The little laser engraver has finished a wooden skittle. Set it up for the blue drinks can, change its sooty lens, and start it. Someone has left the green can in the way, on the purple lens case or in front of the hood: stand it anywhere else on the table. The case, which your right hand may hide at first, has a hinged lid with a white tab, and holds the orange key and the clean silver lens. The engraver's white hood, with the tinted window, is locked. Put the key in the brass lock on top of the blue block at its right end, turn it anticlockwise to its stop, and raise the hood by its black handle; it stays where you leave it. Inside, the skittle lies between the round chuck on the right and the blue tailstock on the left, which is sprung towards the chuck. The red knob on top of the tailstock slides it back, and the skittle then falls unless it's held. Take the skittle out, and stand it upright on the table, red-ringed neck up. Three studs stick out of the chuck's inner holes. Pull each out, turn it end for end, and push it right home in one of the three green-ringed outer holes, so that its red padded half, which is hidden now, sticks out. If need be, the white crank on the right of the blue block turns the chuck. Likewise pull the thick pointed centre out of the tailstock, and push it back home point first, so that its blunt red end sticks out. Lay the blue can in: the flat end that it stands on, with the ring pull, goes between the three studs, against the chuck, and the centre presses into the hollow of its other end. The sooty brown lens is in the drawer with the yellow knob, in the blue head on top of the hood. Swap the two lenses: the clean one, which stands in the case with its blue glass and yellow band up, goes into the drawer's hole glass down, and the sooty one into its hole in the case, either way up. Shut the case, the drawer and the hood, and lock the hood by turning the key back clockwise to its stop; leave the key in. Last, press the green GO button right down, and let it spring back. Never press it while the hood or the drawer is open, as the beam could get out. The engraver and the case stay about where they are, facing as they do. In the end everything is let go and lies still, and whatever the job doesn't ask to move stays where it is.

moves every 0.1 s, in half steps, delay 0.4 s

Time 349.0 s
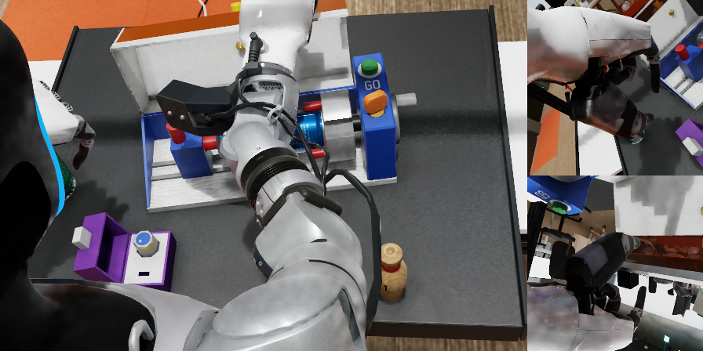C554 R484644411510562578498422563060e492624318 L423649357492600504428497431031e379590305

R501526488500500500487
R502524464498498500495
R502518441494496501500
R492490426496492498500
R487482419494492499500
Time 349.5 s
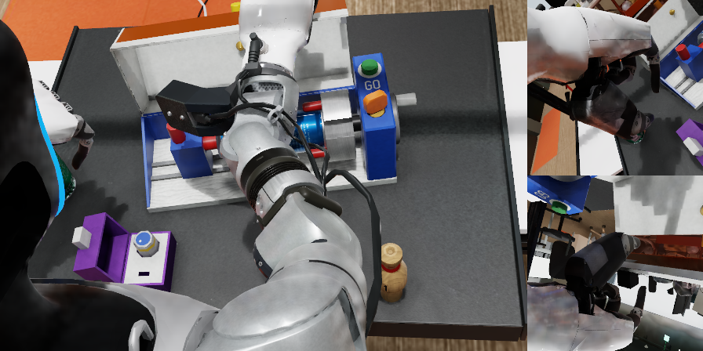C554 R484645411510561578498421562053e493626316 L423649357492600504428497431031e379590305

R487486431494494499500
R486492429494494501500
R494500424492494501500
R491502431494492501500
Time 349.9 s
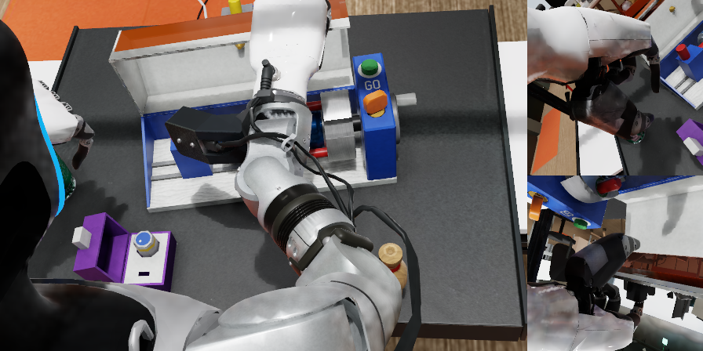C554 R487646400509565576497424565052e501631308 L423649357492600504428497431031e379590305

R491510431494492501500
R496520426492494499500
R497522434492494499500
R497530438492494499500
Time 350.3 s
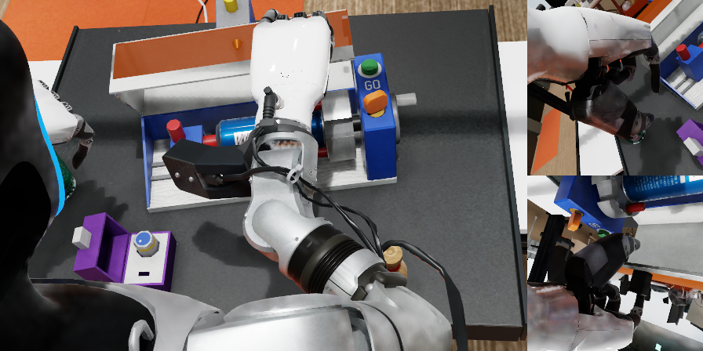C554 R486646387507568573495427569052e509634300 L423648357492600504428497431031e379590305

R499540436492494499500
R500540442492494499500
R499548448492494499500
R501558450492494499500
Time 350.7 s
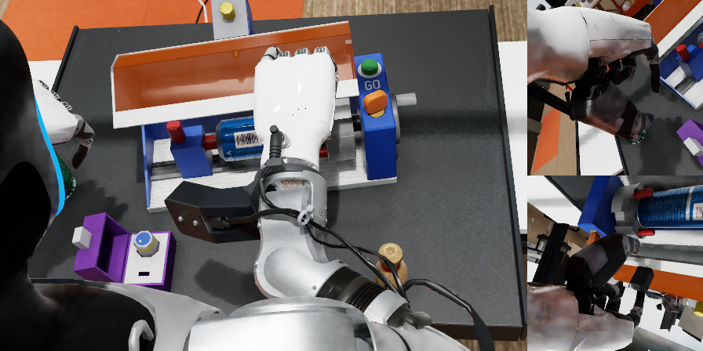C554 R486649376505572570492431572052e513635292 L423648357492600504428497431031e379590305

R501562454490494499500
R500572460486494499500
R500576464486494497500
R502580466484496498500
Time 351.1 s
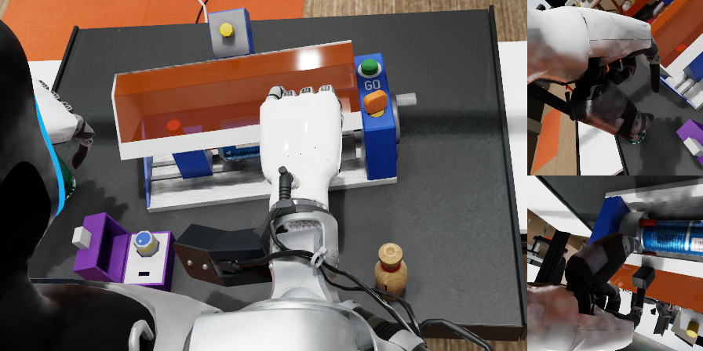C554 R487656368503574568489433573052e515635285 L423648357492600504428497431031e379590305

R501562472486498499500
R502552478488498499500
R502548482490498499500
R502550482490498499500
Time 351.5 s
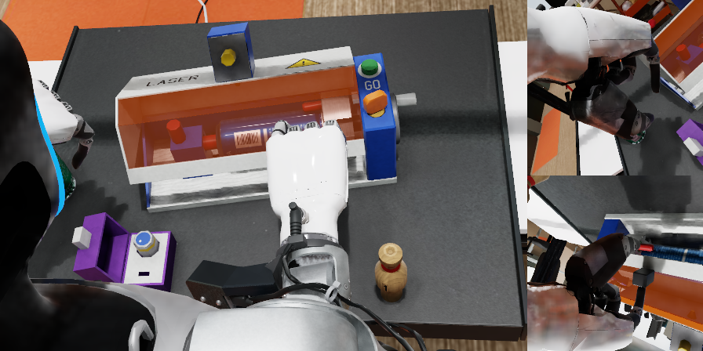C554 R487665363501576565485436576052e515635281 L423648357492600504428497431031e379590305

R502546482490500501500
R502534484492500501500
R503530486492500501500
R503530486494500501500
